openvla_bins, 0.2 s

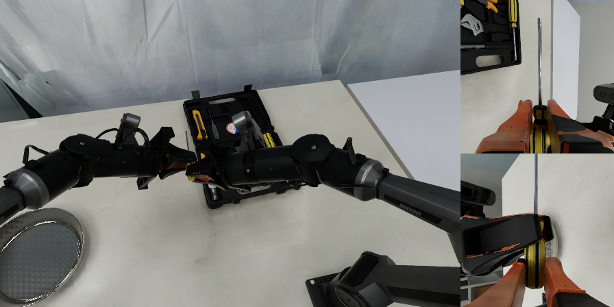R -65 36 563, -88 12 46, 46 50 73, 17. L -85 12 587, 81 -1 59, 46 -62 -63, 14. Camera 717, 2 -62 -78

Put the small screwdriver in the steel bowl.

128 128 128 129 128 128 108 128 128 128 128 128 128 0
